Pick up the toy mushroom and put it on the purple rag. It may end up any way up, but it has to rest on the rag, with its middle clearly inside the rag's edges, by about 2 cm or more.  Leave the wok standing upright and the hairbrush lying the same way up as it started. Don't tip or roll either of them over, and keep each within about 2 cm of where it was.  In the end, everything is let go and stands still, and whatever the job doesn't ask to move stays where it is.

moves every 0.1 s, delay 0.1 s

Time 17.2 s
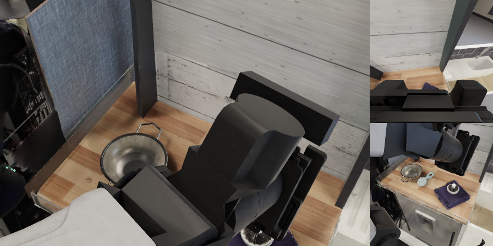C551 R526623324551556565579499439042

hold
hold
hold
hold
hold
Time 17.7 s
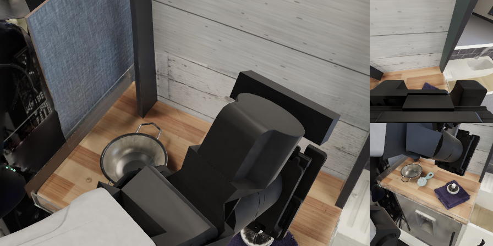C551 R526623324551556565579499439042

hold
hold
hold
hold
hold
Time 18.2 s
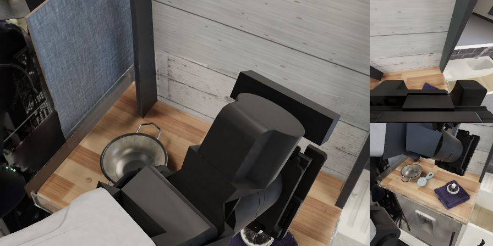C551 R526623324551556565579499439042

done
